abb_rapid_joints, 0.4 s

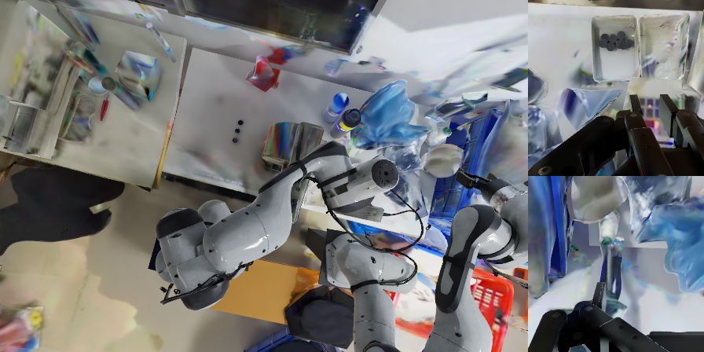R joints -10 -52 -26 -149 -7 126 -30, 341 -473 374, 49 0 -87, 0 100 1, 88. L joints -61 -18 5 -134 0 115 -58, 245 -122 271, -3 0 -100, 1 100 0, 23. Camera 145 144 1326, 8 1 -100, 18 -98 0
T_ROB_R: MoveAbsJ [-9.7,-52.1,-26.4,-149.1,-7.5,126.3,-30.0], vmax, fine, tool0;
T_ROB_R: g_MoveTo 87.8;
T_ROB_L: MoveAbsJ [-61.0,-18.4,4.7,-133.6,0.1,114.8,-58.4], vmax, fine, tool0;
T_ROB_L: g_MoveTo 22.5;

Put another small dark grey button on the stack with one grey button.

T_ROB_L: MoveAbsJ [-59.8,-11.9,-0.9,-144.1,-2.0,132.2,-61.5], vmax, fine, tool0;
T_ROB_L: g_MoveTo 22.2;
